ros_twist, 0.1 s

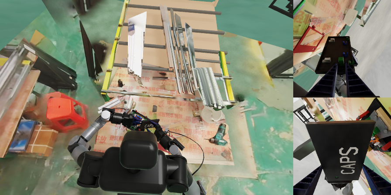R 314 -71 189, 73 63 -26, -51 24 -83, 90. L 330 -3 216, 2 -96 -29, 50 -24 83, 20. Camera 10 -49 1379, 42 1 -91, 5 -100 1

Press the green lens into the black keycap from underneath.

right_twist: {linear: {x: 0.000, y: 0.000, z: 0.000}, angular: {x: 0.00, y: 0.00, z: 0.00}}
right_gripper: {position: 0.077}
left_twist: {linear: {x: 0.004, y: 0.025, z: 0.007}, angular: {x: 0.00, y: 0.00, z: 0.00}}
left_gripper: {position: 0.020}
